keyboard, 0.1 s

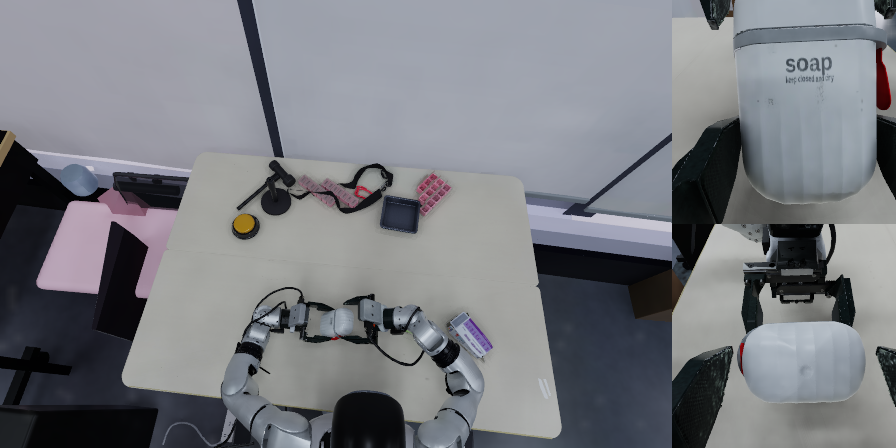R 30 987 190, -89 45 4, 8 5 100, 81. L -9 1037 189, 99 14 -9, -9 -2 -100, 67. Camera 1116, 0 91 42, 100 0 0

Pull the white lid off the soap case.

R> x3 L> x41
